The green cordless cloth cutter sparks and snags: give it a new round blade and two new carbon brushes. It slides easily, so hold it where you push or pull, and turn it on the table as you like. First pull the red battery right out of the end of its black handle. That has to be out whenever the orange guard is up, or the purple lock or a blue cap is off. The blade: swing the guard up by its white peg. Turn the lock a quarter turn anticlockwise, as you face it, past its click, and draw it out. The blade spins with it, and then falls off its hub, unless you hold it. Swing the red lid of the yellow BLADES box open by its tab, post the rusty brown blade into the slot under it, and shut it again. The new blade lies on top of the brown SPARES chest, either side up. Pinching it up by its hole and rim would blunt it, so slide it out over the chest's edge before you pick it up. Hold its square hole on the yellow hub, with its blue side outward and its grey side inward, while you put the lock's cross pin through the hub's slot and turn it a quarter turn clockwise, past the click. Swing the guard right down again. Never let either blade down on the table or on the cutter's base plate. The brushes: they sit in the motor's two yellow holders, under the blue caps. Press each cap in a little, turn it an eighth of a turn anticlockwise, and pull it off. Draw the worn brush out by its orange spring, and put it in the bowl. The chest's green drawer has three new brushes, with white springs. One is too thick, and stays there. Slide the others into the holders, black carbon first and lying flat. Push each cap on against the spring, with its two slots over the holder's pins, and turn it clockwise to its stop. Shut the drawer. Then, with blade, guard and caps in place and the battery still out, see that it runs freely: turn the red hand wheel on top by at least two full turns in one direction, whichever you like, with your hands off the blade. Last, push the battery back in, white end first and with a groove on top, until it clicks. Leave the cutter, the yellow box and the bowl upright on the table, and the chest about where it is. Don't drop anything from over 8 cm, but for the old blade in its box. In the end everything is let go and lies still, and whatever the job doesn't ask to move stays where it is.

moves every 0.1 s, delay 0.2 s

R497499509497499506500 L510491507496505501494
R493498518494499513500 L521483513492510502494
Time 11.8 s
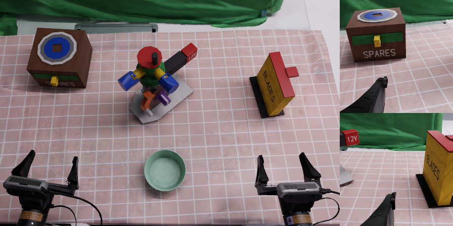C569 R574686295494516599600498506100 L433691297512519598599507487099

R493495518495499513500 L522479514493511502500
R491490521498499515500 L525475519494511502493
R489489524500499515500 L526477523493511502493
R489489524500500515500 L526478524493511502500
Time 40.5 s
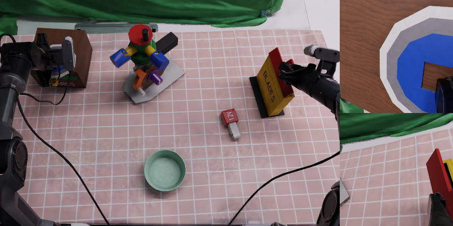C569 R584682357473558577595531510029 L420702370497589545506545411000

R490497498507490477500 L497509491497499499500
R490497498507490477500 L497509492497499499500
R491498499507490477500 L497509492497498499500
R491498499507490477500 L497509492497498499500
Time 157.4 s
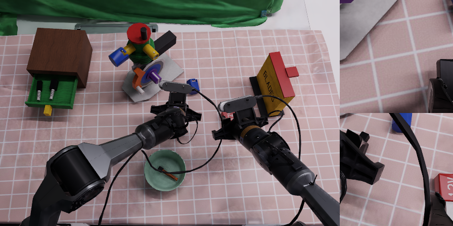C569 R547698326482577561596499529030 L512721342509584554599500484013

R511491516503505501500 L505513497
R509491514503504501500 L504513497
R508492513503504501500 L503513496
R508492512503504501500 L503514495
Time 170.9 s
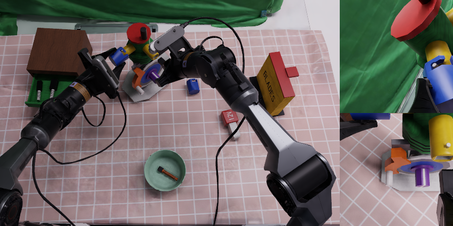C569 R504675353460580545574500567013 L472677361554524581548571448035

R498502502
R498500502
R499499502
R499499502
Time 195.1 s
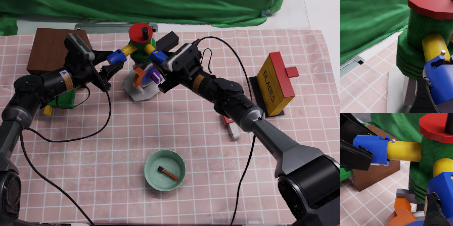C569 R498677359431533564568499574035 L471677359573534560564496424035

L490500493
L479501485
L472506479501496499490
L468511478502493498490
L478522490503486497490
L487530502503481496490
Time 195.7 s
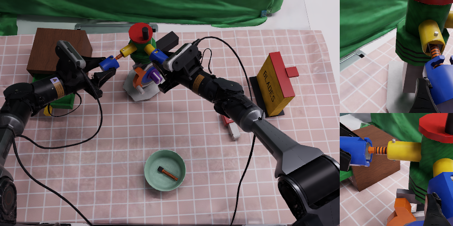C569 R498677359431533564568499574035 L465678353572534560565496424035

L493533511503476497490
L494534514501474498490
L497534514499473499490
L499535513498473499490
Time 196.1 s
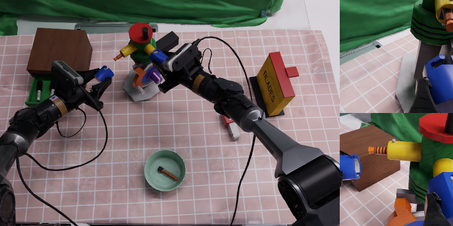C569 R498677359431533564568499574035 L461687352561528574578496438035

L500535510497473499490
L500534508496474500490
L498533506496474500490
L497530505497474500490
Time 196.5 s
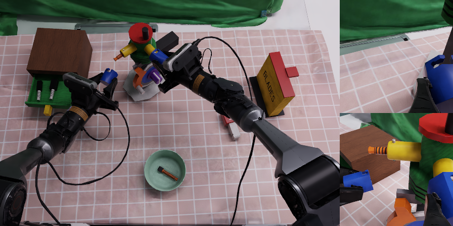C569 R498677359431533564568499574035 L463696355538528588592494462035

L492528504497474501490
L489526504498474502490
L486524505498474502490
L484524504498475502490
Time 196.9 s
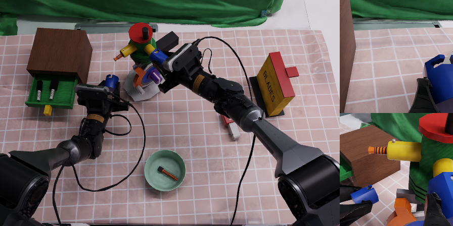C569 R498677359431533564568499574035 L462706356512532594599495489035

L485526503498478502490
L488525502498482502490
L491523501499485502490
L494517501499490501490
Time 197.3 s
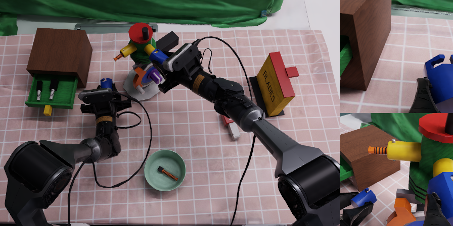C569 R498677359431533564568499574035 L457714357486534593599498515035

L497514501500494500490
L500512501
L502512501
L503512501
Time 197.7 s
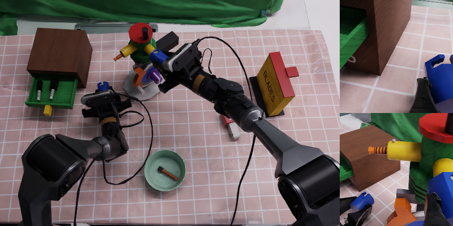C569 R498677359431533564568499574035 L454719356476535591597500526035

L504511502
L504510502
L505509502501500499490
L505506502
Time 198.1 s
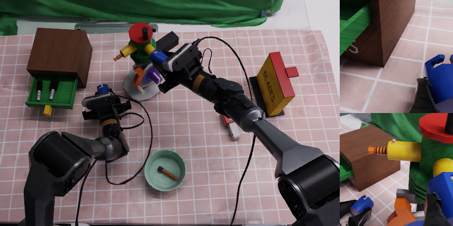C569 R498677359431533564568499574035 L453723356474535590596501527035

L505504502
L504502502
L504502502
L504502502
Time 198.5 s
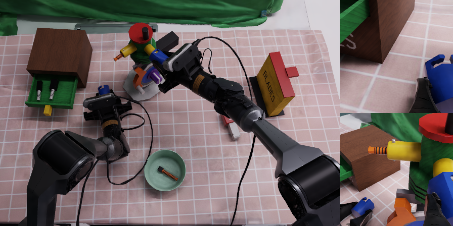C569 R498677359431533564568499574035 L454724356474535590596501527035

L504502502
L503502501
L502501501
hold
hold
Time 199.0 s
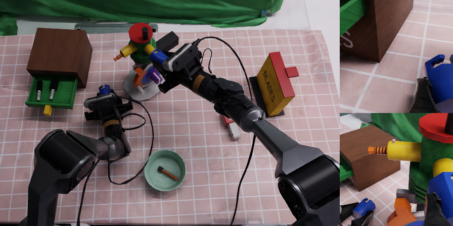C569 R498677359431533564568499574035 L454725357474534590596500528035

hold
L500500500500500500526
L500500500500500500526
L500500500500500500522
hold
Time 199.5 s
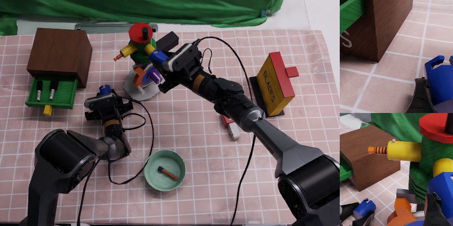C569 R498677359431533564568499574035 L454725357474534590596500528047

hold
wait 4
L503494487500501500500
L506487473500502500500
L505485470
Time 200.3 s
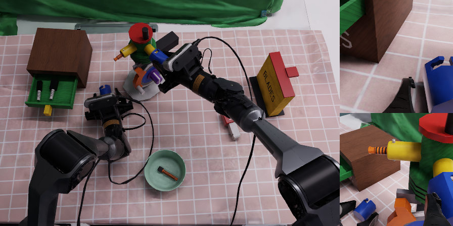C569 R498677359431533564568499574035 L455725357475534591596500527059

L500476475503507500500
L495468480505513501500
L498467484506518500496
L502469489506521499500
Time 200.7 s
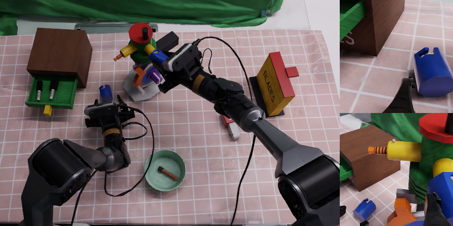C569 R498677359431533564568499574035 L457719348480533592598499521059

L508474495505521498495
L512477498504522498500
L516481504502522498500
L518483508501523498500
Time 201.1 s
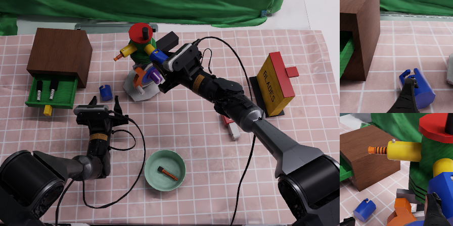C569 R498677359431533564568499574035 L459709346503526596600497498054

L515482512500523498494
L512479516501523499494
L503473514501522501494
L496470511501522503500
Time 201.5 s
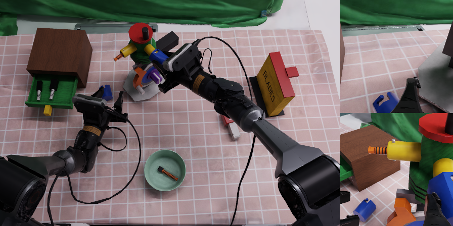C569 R498677359431533564568499574035 L464703349528524593596494472050

L490465502501522504494
L488462496500522504495
L493460493499522504494
L498459494499522504500
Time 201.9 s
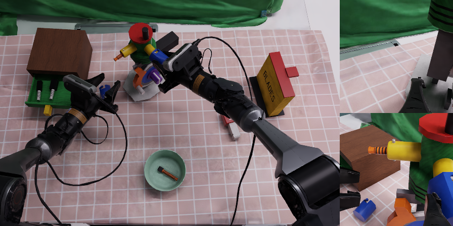C569 R498677359431533564568499574035 L464693353551522583586496449043

L501459501498521506494
L504458506497521507495
L502472504498514505500
L499489501497506502500
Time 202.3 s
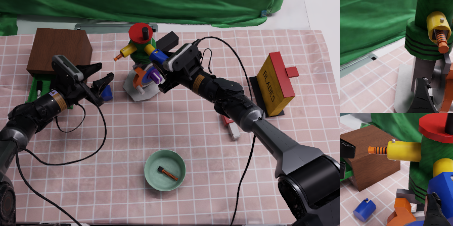C569 R498677359431533564568499574035 L464679353569525568570499429036

L497501500
L496502502
L496500503
L495499503
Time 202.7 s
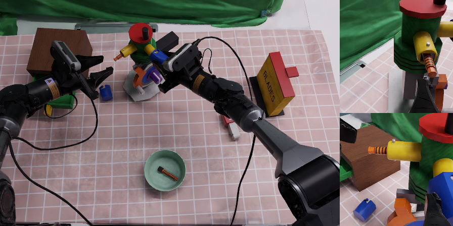C569 R498677359431533564568499574035 L465674353575529560562500422034

L496499503
L497499502
L499499502
hold
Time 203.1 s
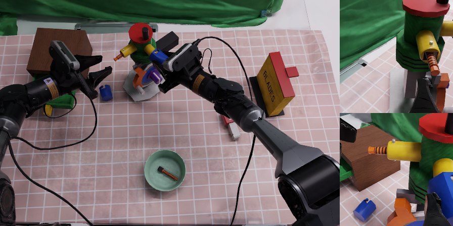C569 R498677359431533564568499574035 L464674353574529560563500422034

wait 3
L509503507501498500500
L517507513
L523509518
L526510520
L518506514
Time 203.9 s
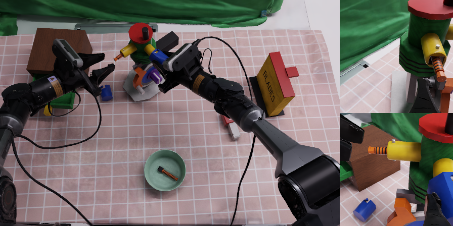C569 R498677359431533564568499574035 L467675356573528562565498424034

L509503507
L503501502
L503500500
L503500499
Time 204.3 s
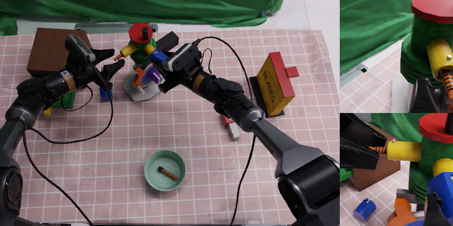C569 R498677359431533564568499574035 L471677361573528562565498424034

L503500499
L502500499501500501466
L501500500501500501466
L500500500500500501481
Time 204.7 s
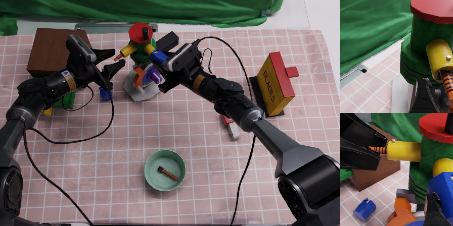C569 R498677359431533564568499574035 L472677361573528562565499424027

L500500499500500500492
L500500499500500500492
L500500499500500501492
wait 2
L492500493
L485500487
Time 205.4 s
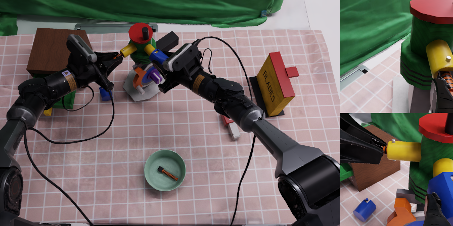C569 R498677359431533564568499574035 L472677361573529562565500424008

L487501487
L486501486
L486501486
L486501486
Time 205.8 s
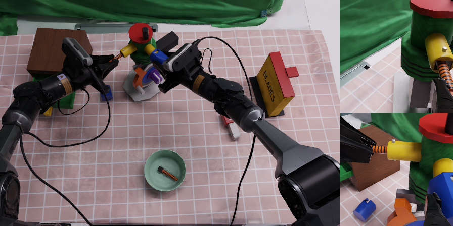C569 R498677359431533564568499574035 L469677358572529563566500425008

L490500489
L492500490
L492500491
L492500491
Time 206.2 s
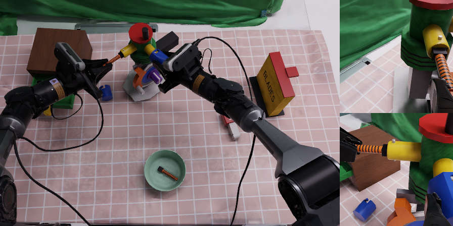C569 R498677359431533564568499574035 L465677355572529563566500425008

L492500491
L493499490
L493499490
L496499492
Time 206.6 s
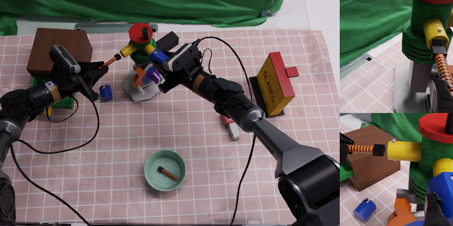C569 R498677359431533564568499574035 L463678354572530563566500425008

L498499494
L499499495
L500498496
L500498496
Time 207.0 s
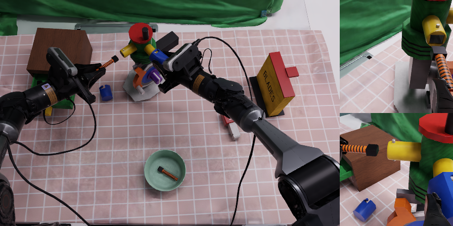C569 R498677359431533564568499574035 L461678352572530563566500425008

L500499497
L500500498
hold
hold
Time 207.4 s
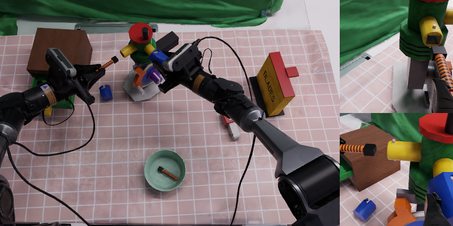C569 R498677359431533564568499574035 L461677351573529562565500424008

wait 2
L505506488500498502492
L510514476499496505492
L513519468499495507492
L510514478500496506492
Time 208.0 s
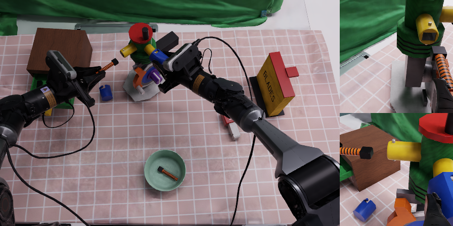C569 R498677359431533564568499574035 L462678349572530562565500424008

L512515481499496506492
L516517479499496506492
L520522474498496507492
L514517482498497505492
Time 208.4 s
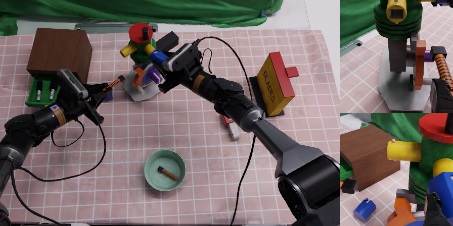C569 R498677359431533564568499574035 L466683339568535564567505426008

L516516483498497505492
L521516481497497506492
L526519476496498507492
L517515483497498506492
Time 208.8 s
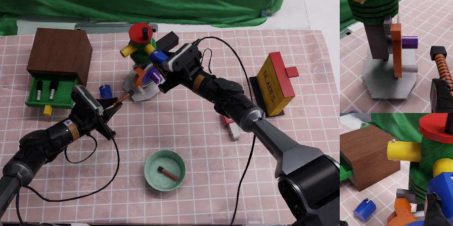C569 R498677359431533564568499574035 L473689331565540565568508427008

L517514482496498507492
L521514478495499508492
L525515472494499509492
L516513480495499507492
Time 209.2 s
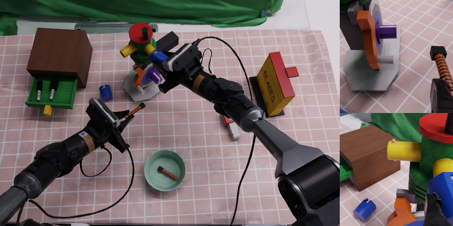C569 R498677359431533564568499574035 L480693324562547563567511427008

L515512477493500508492
L517511471490501509492
L521510465489502511492
L522506464487503511492
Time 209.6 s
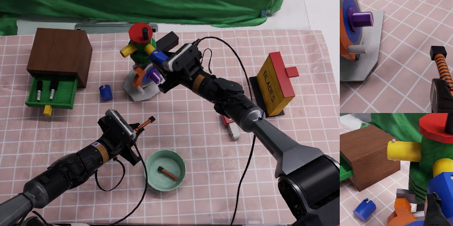C569 R498677359431533564568499574035 L487698316558556560565513425008

L521504463484504512492
L516503470487504510492
L517506467485507510492
L518508464482508512492
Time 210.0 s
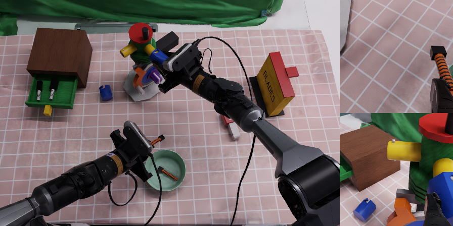C569 R498677359431533564568499574035 L493699304552570549561510421008

L514507472486507509492
L510516478490505507492
L507524485493504505492
L507528487494503504492
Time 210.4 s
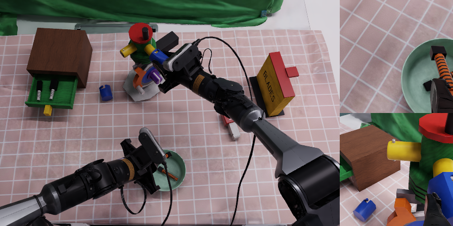C569 R498677359431533564568499574035 L498700295548581534554504416008

L505521491495502503492
L504518494497502502492
L504517497
L503517498
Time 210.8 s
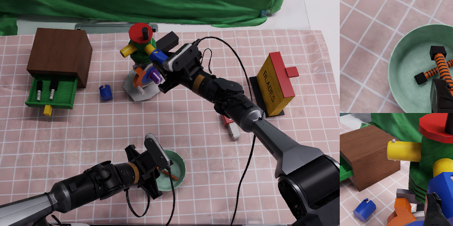C569 R498677359431533564568499574035 L499707292545584529552501415008

L502516498
L502514498
L502513499
L502513499
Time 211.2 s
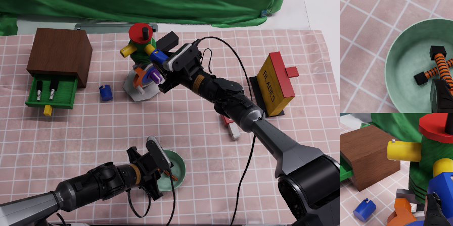C569 R498677359431533564568499574035 L499711292545585528551501414008

L501513499
L501511499
L501508499
L501505499
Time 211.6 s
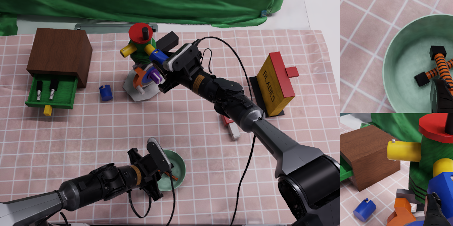C569 R498677359431533564568499574035 L499714292546585528551501414008

L500504499
L500504499
L500504499
L500504499
L500502499
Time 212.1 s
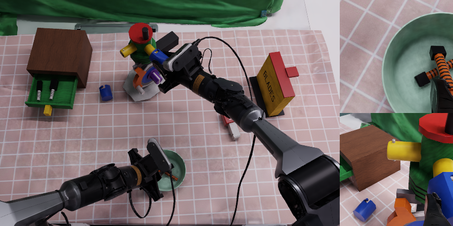C569 R498677359431533564568499574035 L499715292545585527551501414008

hold
hold
hold
L501500499500500500522
L501501500500500500522
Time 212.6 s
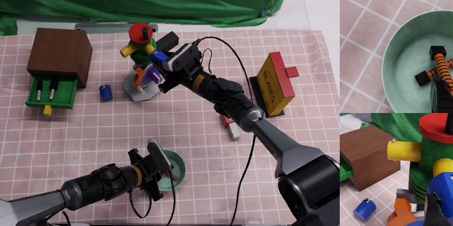C569 R498677359431533564568499574035 L499715292545585527551501414008

L500500500500499500516
hold
hold
hold
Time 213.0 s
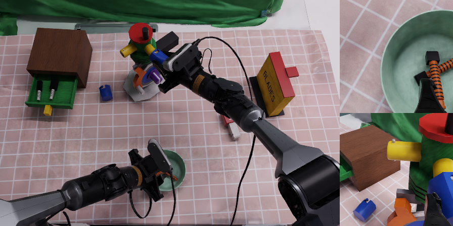C569 R498677359431533564568499574035 L499716291545585527551500414029

hold
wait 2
L492484494
L484468489
L474461498500497500500
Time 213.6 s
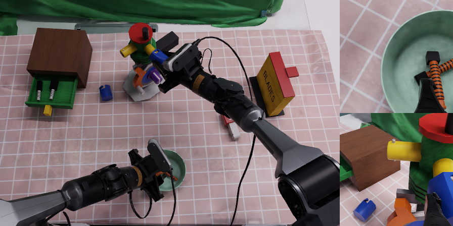C569 R498677359431533564568499574035 L499715291545585528552501414029

L470462510501494500500
L472475525501491500500
L474486533501489499500
L477494536501488499500
